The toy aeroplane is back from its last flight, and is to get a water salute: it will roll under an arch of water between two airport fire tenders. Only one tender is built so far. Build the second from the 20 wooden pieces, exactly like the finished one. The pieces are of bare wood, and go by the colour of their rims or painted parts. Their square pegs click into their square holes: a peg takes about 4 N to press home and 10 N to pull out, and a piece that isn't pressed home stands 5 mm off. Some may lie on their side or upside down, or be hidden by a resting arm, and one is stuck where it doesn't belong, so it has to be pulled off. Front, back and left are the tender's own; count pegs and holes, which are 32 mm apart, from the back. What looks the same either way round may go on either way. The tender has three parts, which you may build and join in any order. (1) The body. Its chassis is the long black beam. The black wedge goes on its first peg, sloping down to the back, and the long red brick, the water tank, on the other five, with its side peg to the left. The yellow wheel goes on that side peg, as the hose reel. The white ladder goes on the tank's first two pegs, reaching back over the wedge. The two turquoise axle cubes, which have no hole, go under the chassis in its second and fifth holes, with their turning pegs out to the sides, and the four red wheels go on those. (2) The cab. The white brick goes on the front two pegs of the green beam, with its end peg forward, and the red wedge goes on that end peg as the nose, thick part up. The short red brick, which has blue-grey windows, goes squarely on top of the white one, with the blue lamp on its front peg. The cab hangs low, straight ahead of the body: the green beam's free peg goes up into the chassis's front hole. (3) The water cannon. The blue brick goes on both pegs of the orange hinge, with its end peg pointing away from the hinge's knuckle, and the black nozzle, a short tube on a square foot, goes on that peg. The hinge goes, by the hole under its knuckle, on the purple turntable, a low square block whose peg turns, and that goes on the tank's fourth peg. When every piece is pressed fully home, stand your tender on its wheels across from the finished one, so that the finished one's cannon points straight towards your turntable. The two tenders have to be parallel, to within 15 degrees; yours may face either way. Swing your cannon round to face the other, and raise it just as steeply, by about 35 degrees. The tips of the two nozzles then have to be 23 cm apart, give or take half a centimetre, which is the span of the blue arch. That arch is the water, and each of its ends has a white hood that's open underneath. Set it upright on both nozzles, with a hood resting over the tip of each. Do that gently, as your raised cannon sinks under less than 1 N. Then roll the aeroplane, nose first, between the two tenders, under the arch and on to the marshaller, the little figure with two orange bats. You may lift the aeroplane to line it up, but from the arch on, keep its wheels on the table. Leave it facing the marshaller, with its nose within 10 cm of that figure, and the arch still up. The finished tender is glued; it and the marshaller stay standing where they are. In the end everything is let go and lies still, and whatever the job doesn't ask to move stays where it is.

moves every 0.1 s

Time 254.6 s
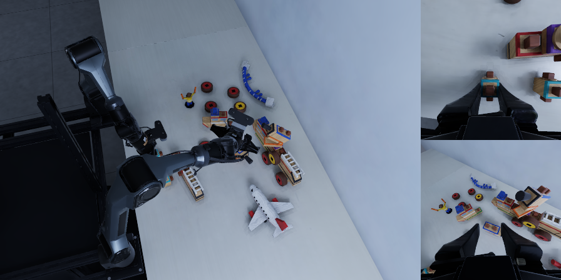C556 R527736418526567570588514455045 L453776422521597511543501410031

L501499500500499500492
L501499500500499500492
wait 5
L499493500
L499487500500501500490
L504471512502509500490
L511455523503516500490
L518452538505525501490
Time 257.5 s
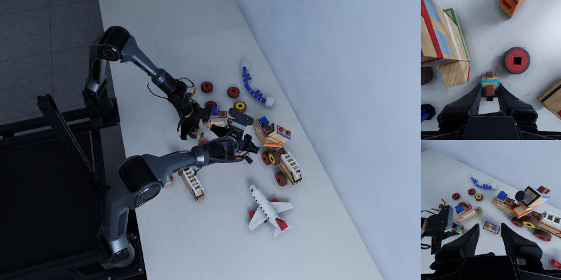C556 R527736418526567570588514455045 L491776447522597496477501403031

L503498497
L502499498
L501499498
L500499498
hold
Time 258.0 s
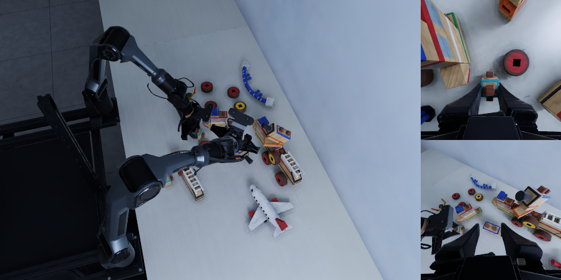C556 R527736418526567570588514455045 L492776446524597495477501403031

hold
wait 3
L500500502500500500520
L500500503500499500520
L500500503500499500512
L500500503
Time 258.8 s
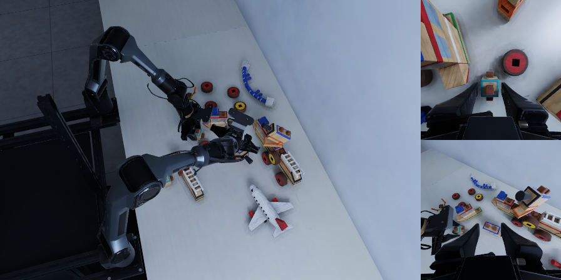C556 R527736418526567570588514455045 L492776446524597495476501403049

L499497504
L498494504
L496488505
L494483505
L490480504501501501500
L488478503502504502500
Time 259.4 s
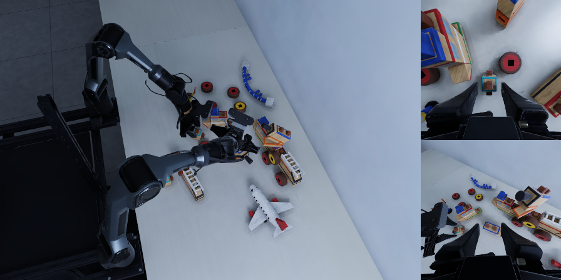C556 R527736418526567570588514455045 L491770446525597494476501403049

L483474497504512501500
L479472491505520501500
L478472480505526500500
L478474472505530501500
L480481464503530501500
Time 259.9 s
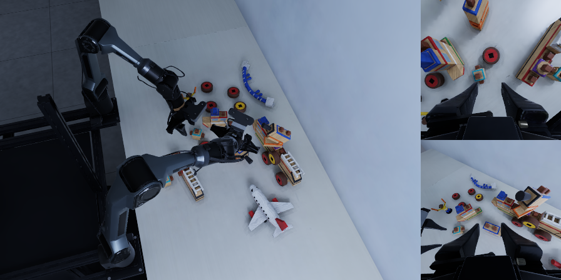C556 R527736418526567570588514455045 L484759438523597491448505415049

L484484458501528501500
L488491454499525501500
L490496453499523502500
L492504458499520502500
L493510463499517503500
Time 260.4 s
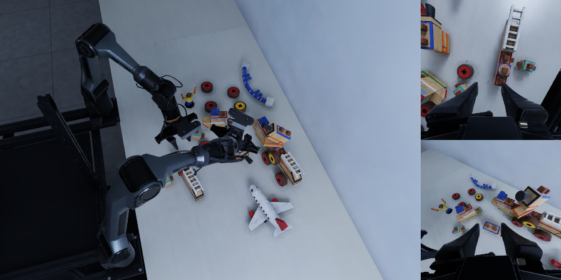C556 R527736418526567570588514455045 L480757419519597483422504438049

L494513470499513503500
L496513474499510502500
L497514479500508502500
L500515481500507501500
L502514487500504500500
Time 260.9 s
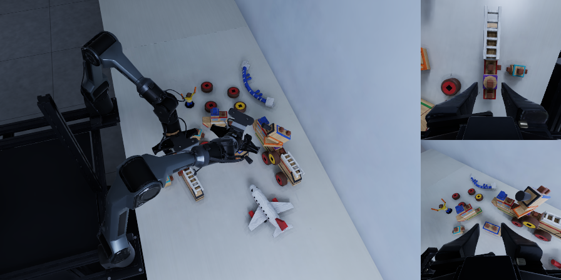C556 R527736418526567570588514455045 L478762410513597480414501448049

L503513492
L504509495
L503507497
L502504498
L502502498
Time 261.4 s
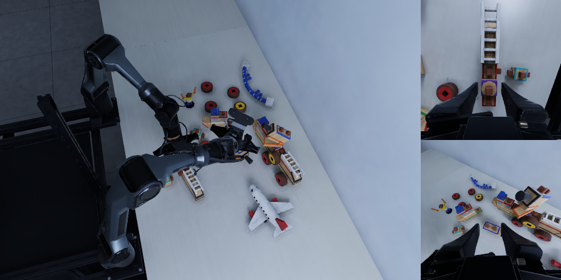C556 R527736418526567570588514455045 L478765408513597480414501450049

L501502499
L501501499
L501501499
hold
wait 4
L502508498
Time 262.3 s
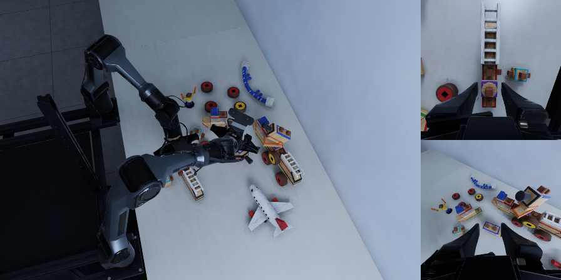C556 R527736418526567570588514455045 L479766407513597479414501450049

L503517496
L504521495
L504522495
L503516496
L502511497
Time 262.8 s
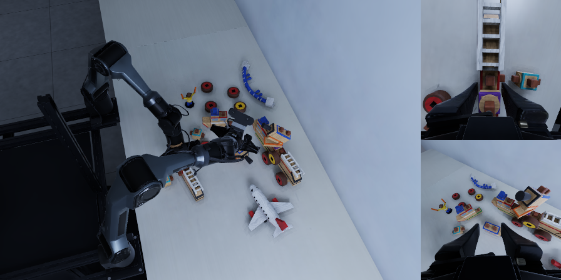C556 R527736418526567570588514455045 L480774406513597480414501450049

L501505499
hold
hold
hold
L500500501500501500473
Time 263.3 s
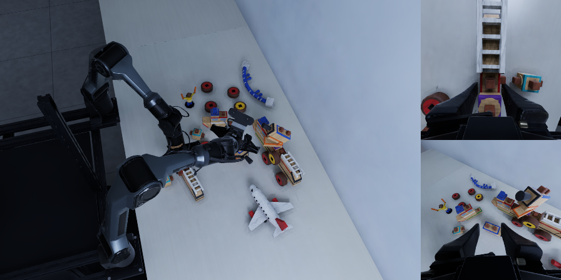C556 R527736418526567570588514455045 L480775405513597479413501450043

L500500501500500500473
L500500500500500500486
L500500501500500501492
L500500501500500501492
L500500501500500500492
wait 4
L500494500
L500488499499500500490
L500471498498498499490
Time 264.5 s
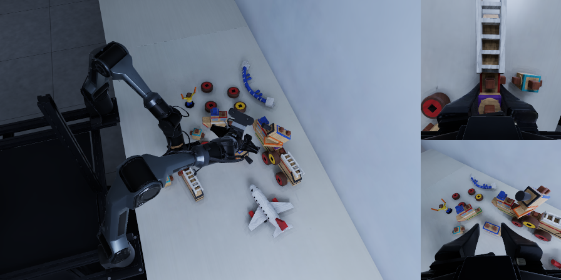C556 R527736418526567570588514455045 L480774405512597479413501450032

L501455496496496497490
L503434494492492493490
L506422493488489490490
L505416496486486489490
L503416499486485489490
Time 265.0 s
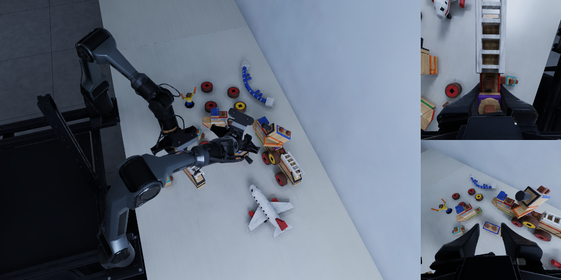C556 R527736418526567570588514455045 L479750404522593470420500440032

L500416504485485490490
L498417507485485490490
L496420510485485490490
L495423513485485490490
R494511506500497502500 L494424517485485490490
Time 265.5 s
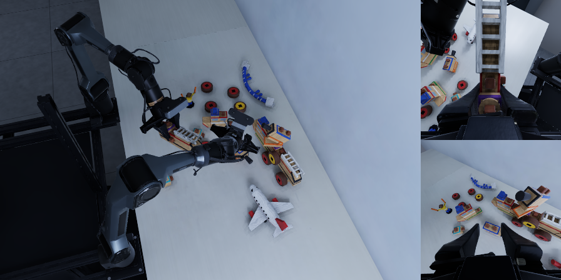C556 R527736418526567570588514455045 L476720406538583459433495426032

R488523513500494503500 L493424520484484490490
R473538526503489506500 L492422524483483490490
R459552538505485510500 L492420527483482490490
R450559537504481509500 L494420532483481490490
R446559531503479507500 L496421536483480490490
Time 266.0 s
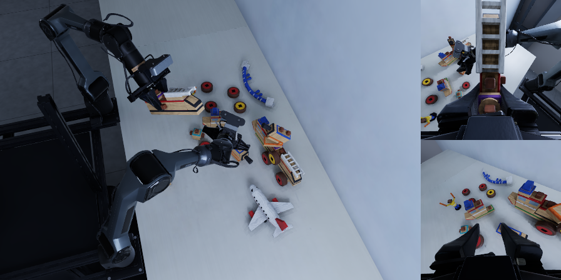C556 R516750429510564576592522468045 L472692416556569454450483415032

R451554520501480505500 L509427541486477491490
R456548513500482504500 L521433544488474493490
R466537508500487503500 L541454541494474496490
R473528505501490502500 L557474536499476500490
R481517502501493502500 L566500529504481504490
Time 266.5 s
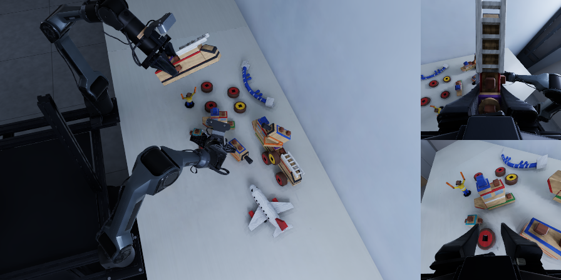C556 R504765434496564577596524485045 L486673431571563468479476405032

R487511501500495502500 L568516524506484506490
R490507500500497503500 L564526521507488507490
R490506499500497503500 L561530520508490507490
R490506499500497503500 L557534520508492506490
R490506500500497503500 L554537520507493506490
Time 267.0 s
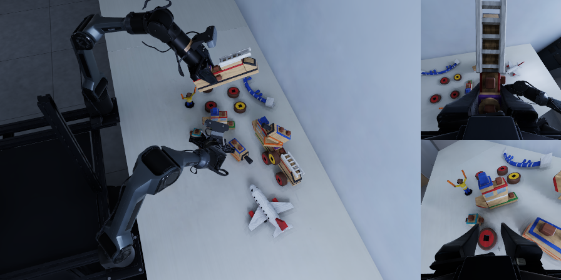C556 R503766434494564577596525487045 L511691438562577485496484401032

R492506499500498502500 L550540521507495506490
R494504499 L547542521507496507490
R497502500 L542546522507497507490
L539548521506497507490
L535550521506497507490
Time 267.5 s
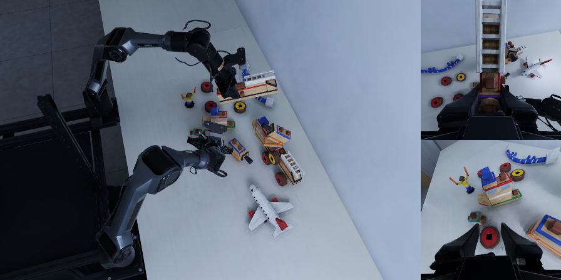C556 R501767434492564577596527488045 L528716445549587494502492400032

L533551521505498507490
L528552521505499507490
L525553522505499507490
L519546519503499506490
L516539516502499505490
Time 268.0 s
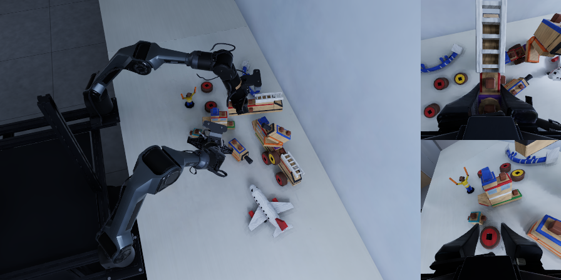C556 R501767434492564577596527488045 L537744452534594499504498400032

L512532514502499503490
L511529513502499503490
L509524511501500502490
L509520510501500501490
L507516509500500500490
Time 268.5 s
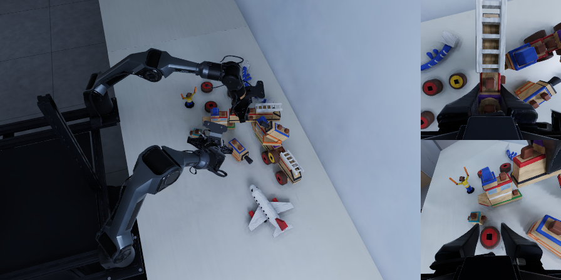C556 R501767434492564577596527488045 L538760456525597501503501400032

L506514508500499500490
L504511507
L502509506
L502505505500500497490
L500505505
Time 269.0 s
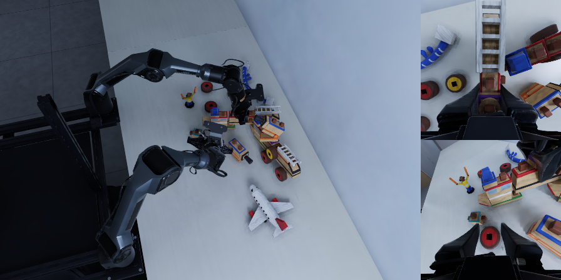C556 R501767434492564577596527488045 L538764458525597501504500400032

L500505505
L500504504
L500504504
L500504504
L500504504
L500504504
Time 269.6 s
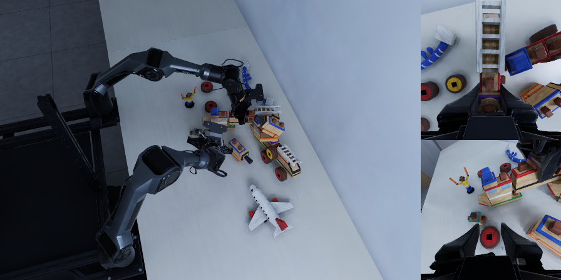C556 R501767434492564577596527488045 L538765458526596501503500400032

L500504504
L499503503
L499503503
L499503502
L499502502
L499502502
L499502502
L499502502
L499502501
L499502501
L499502501
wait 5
L498501503500499501490
L496501505500499503490
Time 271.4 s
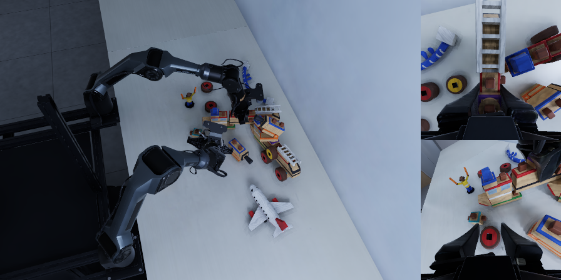C556 R501767434492564577596527488045 L539765459527596501503500400032

L496501505
L497500503
L497503500
L497505497
L496507496
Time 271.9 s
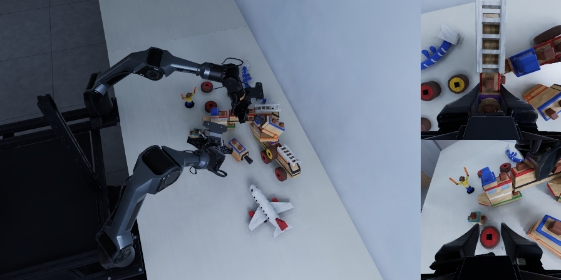C556 R501767434492564577596527488045 L538765460526597501504500400032

L496508496
L495508496
L495508496
L495508496
L495507496
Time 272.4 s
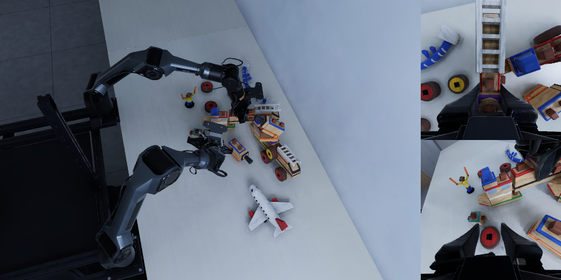C556 R501767434492564577596527488045 L538765460527596501504500400032

L495507496
L496507496
L496507496
L496507497
L497506498
L496506498
L496506498
L497506498
L497506498
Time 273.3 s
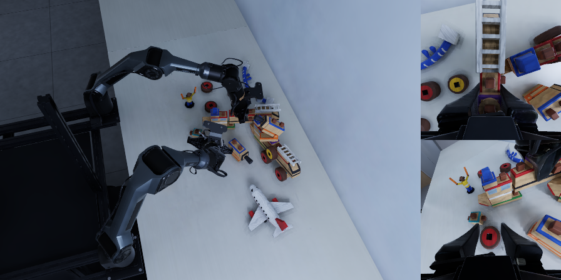C556 R501767434492564577596527488045 L538765460527596501505500400032

L497506498
L497506499
L497506499
L497506498
L497506498
L497506498
L497506498
L497506498
L496507497
L494509495
L493509495
L493510495
L493510496500501503490
L493510496500501504490
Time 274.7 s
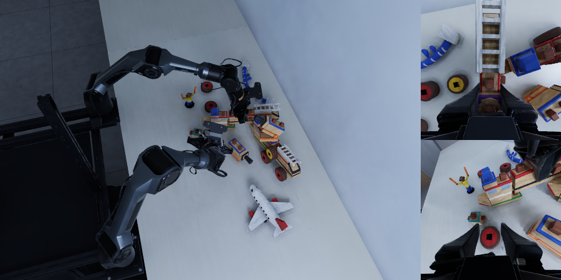C556 R501767434492564577596527488045 L538765460528596501506499400032

L493511496500502504490
L492513496501502504490
L492513496501501504490
L493513496501501504490
L492513496500501504490
L493512496500501504490
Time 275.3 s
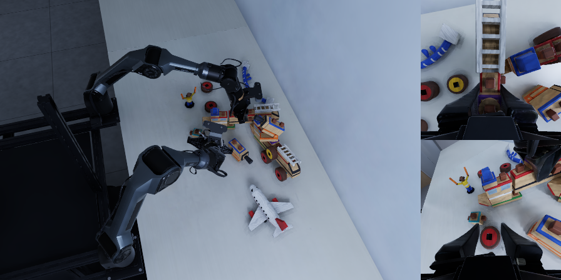C556 R501767434492564577596527488045 L538766460529596501506499400032

L493513496500502504490
L493513496501502505490
L493512496501501504490
L493512496501501504490
L493513496500501505490
L493512496500501505490
L492512496500502504490
L493512496501502504490
L493513496501501505490
L493512496501501505490
L493512496500501505490
L492512496500501505490
L493512496500502504490
L493512496501502504490
L493512496501501505490
L493513496501501505490
L493512496500501505490
L497503498500501505490
L501493500501502505490
L501495500501502504490
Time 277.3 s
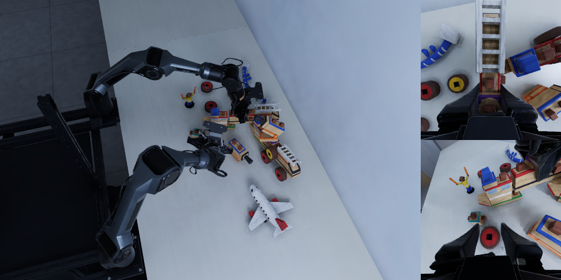C556 R501767434492564577596527488045 L538765460526597501506499400032

L500497499
L498498496
L496498494
L497498495
L497498497
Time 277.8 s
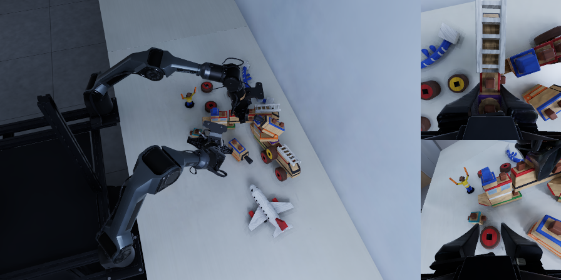C556 R501767434492564577596527488045 L538765460525597501506499400032

L497501497
L496504497
L496506497
L496509497
L496508497
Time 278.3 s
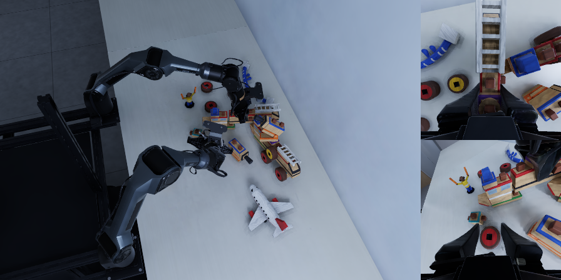C556 R501767434492564577596527488045 L538765460527596501505499400032

L496507496
L496508497
L496508497
L496507497
L495507497
L495508497
L496507497
L496507497
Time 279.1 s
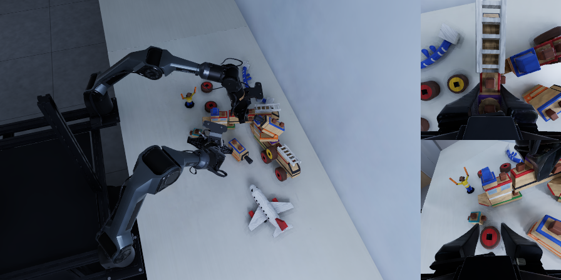C556 R501767434492564577596527488045 L538765460527596501505499400032

L496507497
L496507497
L496507497
L496507497
L496507496
L496507497
L496507497
L496507497
L496507497
L496506497
L496506497
L496506497
L496506497
L496506497
L496506497
L496506497
L496506497
L495507497
L494509498501502503490
L494509498501502503490
L494509497501502503490
L493509497
L493510497
L494511497
L494512497
L494512497
L494511497500501503490
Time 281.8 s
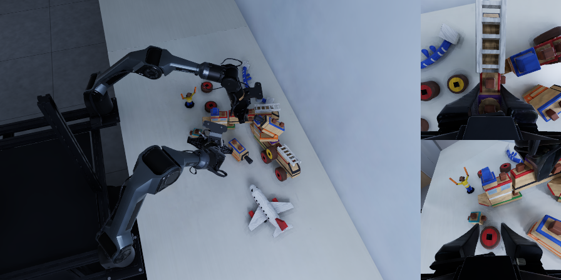C556 R501767434492564577596527488045 L538765460528596501505499400032

L494512497500501503490
L494512497500501503490
L494511498501501503490
L494511498501501503490
L494511497501501503490
L494511497500501503490
L494511497500501503490
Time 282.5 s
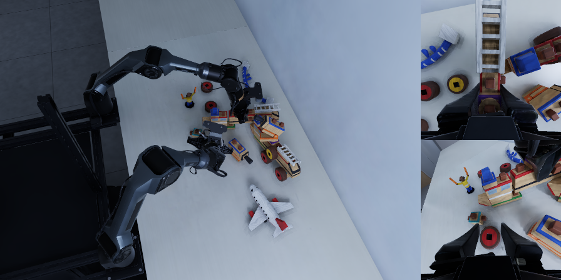C556 R501767434492564577596527488045 L538765460528596501505499400032

L494511497500501503490
L494511498501501503490
L494511498501501503490
L494511498501501504490
L494511497500501504490
L493512497500501504490
L492513497501501504490
L492513498501501504490
L493512498501501504490
L494511497500501504490
L494511497500501504490
L492513497501501504490
L497503500501501504490
L501493501500501504490
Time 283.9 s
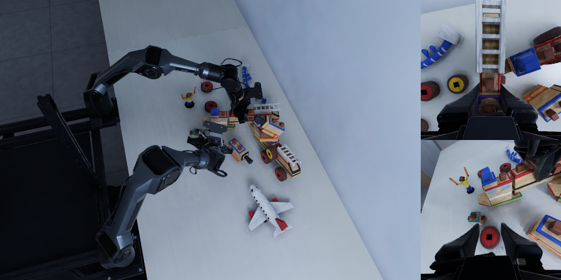C556 R501767434492564577596527488045 L538765460528596501505499400032

L500495501500501504490
L500497501500501503490
L498497499
L497497497
L497498498
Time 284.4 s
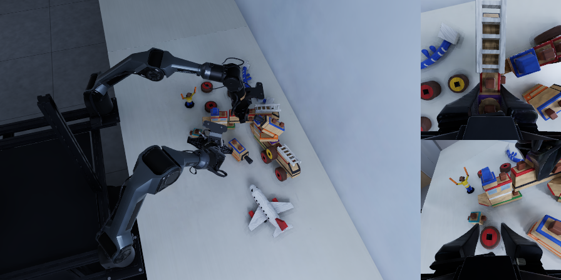C556 R501767434492564577596527488045 L538765460525597501505500400032

L497498498
L497501498
L496504498
L496506498
L495509498
L495508497
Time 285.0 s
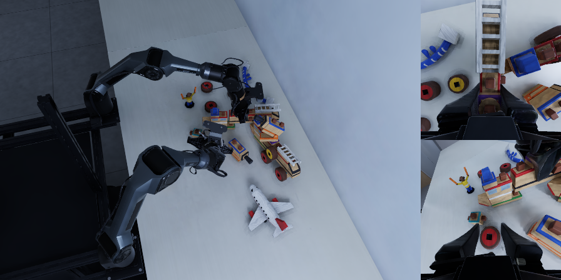C556 R501767434492564577596527488045 L538765460526597501505500400032

L496507498
L496507498
L496508498
L496507497
L496507498
L496507498
L496507498
L496507498
L496507498
L496508498
L496507498
L496507498
L496508497
L496507498
L496507498
L496507498
L496507498
L496507498
L496507497
L496507498
L496507498
L495508497
L494509497
L494509496
L495508496
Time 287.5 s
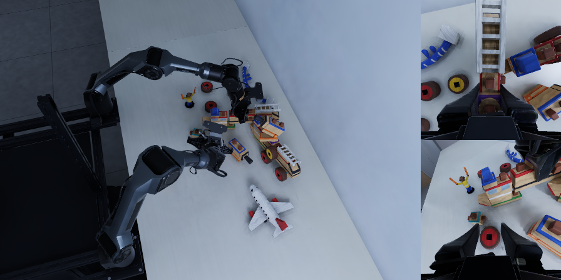C556 R501767434492564577596527488045 L538765460527596501505500400032

L494509497
L494509497
L494510496
L494512496
L494512496
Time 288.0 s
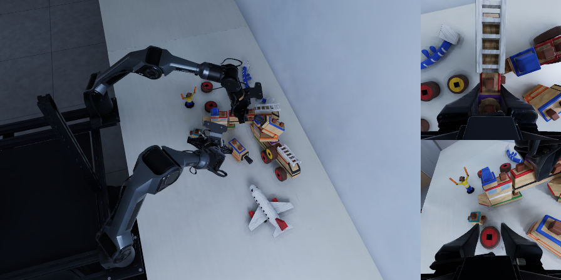C556 R501767434492564577596527488045 L538765460528596501505499400032

L494511496500501503490
L494511497500501503490
L494511496500501503490
L494511496500501503490
L494511496500501503490
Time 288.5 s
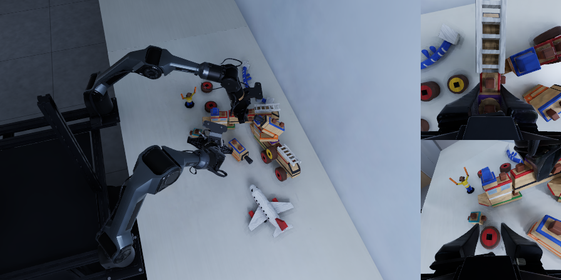C556 R501767434492564577596527488045 L538765460528596501505499400032

L494511497500501503490
L494511497500500503490
L494511496500501504490
L494511496500501504490
L493512497500501504490
L492513497500501504490
L493513497500501504490
L493512496500501504490
L494511496500501504490
L493512497500501504490
L492513497500501504490
L492513497500501504490
L493512497500501504490
L494511496500501504490
L494511496500501504490
L493513497500501504490
L497503499500501504490
L501494502500501504490
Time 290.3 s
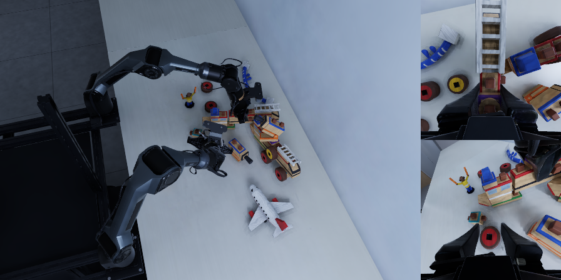C556 R501767434492564577596527488045 L538765460527596501505500400032

L501495501500501504490
L500497501
L498498498
L497498496
L497498497
L497498497
